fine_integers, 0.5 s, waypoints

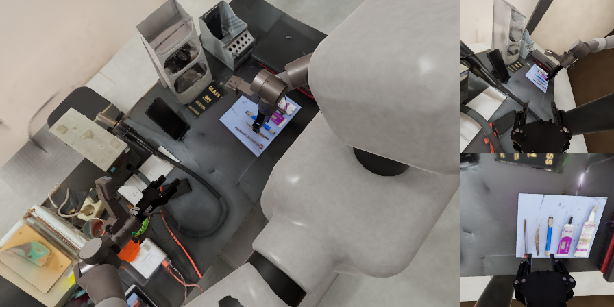R 259 -180 76, 0 0 -100, 1 -100 0, 43. L 329 173 198, 9 -95 -31, -76 -27 60, 56. Camera 56 219 1112, 20 -23 -95, -76 -65 0
25928,-17956,7574,31399,207,-71,4274,32860,17329,19793,17864,-7531,6740,5647

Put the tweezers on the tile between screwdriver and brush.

24939,-19911,11108,31412,220,35,7020,32852,17331,19785,17882,-7532,6744,5728
